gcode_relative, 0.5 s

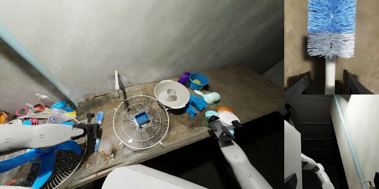R 415 -279 249, -3 58 81, 93 32 -19, 89. L 259 476 34, 37 12 -92, 30 -96 0, 45. Base. Head 15 52. Camera 143 73 730, 59 16 -79, 26 -97 0

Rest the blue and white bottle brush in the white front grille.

T1 G91 G1 X0.0 Y0.0 Z0.0 A0.0 B0.0 C0.0 S90.0
T2 G91 G1 X-0.3 Y-0.8 Z-10.5 A0.0 B0.0 C0.0 S46.0
